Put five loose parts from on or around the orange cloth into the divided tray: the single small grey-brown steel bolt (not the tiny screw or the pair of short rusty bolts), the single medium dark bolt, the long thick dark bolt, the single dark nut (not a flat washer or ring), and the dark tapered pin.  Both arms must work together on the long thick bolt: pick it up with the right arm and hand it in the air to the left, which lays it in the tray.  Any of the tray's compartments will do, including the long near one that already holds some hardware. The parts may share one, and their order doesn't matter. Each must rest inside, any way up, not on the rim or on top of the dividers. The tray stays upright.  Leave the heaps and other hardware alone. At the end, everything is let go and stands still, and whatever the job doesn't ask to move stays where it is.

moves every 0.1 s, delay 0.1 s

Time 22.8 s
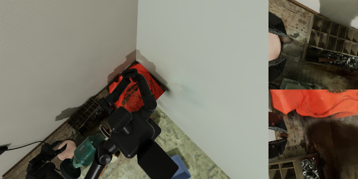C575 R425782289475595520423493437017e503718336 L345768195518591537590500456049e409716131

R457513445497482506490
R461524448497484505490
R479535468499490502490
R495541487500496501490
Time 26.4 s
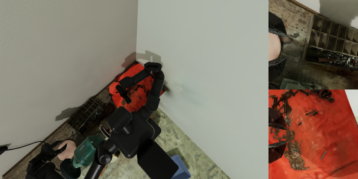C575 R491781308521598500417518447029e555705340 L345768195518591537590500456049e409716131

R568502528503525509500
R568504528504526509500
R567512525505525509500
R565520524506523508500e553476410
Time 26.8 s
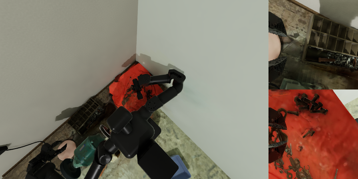C575 R516783320507600502403507476029e593701316 L345768195518591537590500456049e409716131

R553522516504517505500e529476435
R543521512503512502500
R521513504501507501500
R509504499499503499500
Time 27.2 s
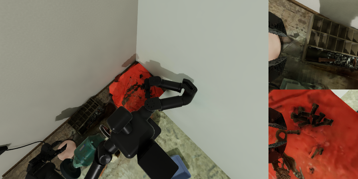C575 R534790327499600508400500497029e606695292 L345768195518591537590500456049e409716131

R501500498
R500500499
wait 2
R500511501500498501492
R499523504500496501492
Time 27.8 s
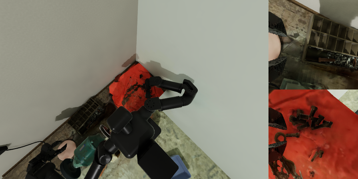C575 R535792328500600508400500497028e606695292 L345768195518591537590500456049e409716131

R501529501499497499494
R501529499
R500523497
R501516497
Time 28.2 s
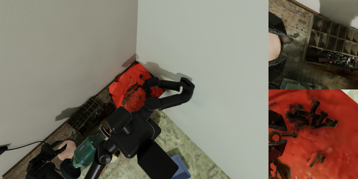C575 R535802329500600508400500494022e605696297 L345768195518591537590500456049e409716131

R501508498e497496506
R501503499e498495503
hold
hold
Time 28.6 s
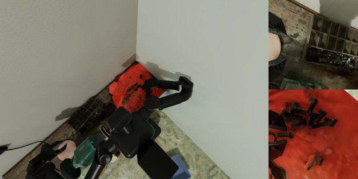C575 R535805328500600507400500494022e604696299 L345768195518591537590500456049e409716131

hold
hold
R500500500500500501478
R500500500500500500478
R501500501500500500486
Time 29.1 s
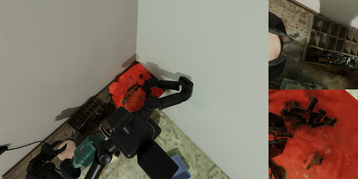C575 R535805328499600507400500494013e604696299 L345768195518591537590500456049e409716131

R500500500500500500490
R501500500500500500490
R501500500500500500490
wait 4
R501487500
R500475500
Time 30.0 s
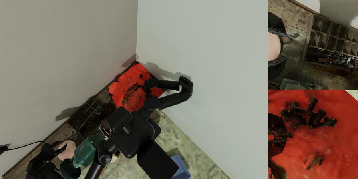C575 R535804328500600507400500494011e604696299 L345768195518591537590500456049e409716131

R488456496499496499490
R477444491496492497490
R456454485496488497490e482500540
R440470478496486497490e466509564
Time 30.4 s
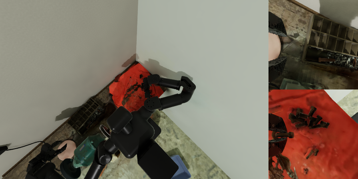C575 R530787325504600502401504488011e602695301 L345768195518591537590500456049e409716131

R433486465494483496490
R431494464494481496490
R430497462493480497490
R429498464493481498490
